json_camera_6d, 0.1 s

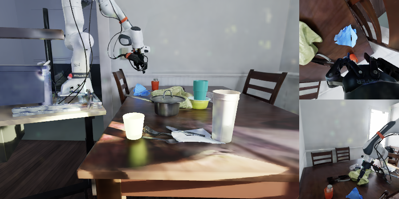R -69 -232 1402, 9 76 65, -73 -39 56, 61. Camera 296, 0 -97 -23
{"arm": {"position": [-0.069, -0.232, 1.402], "rotation": [-0.677, 0.521, -0.519, -0.731, -0.395, 0.557], "gripper": 0.061}}

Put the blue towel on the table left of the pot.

{"arm": {"position": [-0.068, -0.232, 1.402], "rotation": [-0.683, 0.517, -0.517, -0.726, -0.403, 0.557], "gripper": 0.060}}
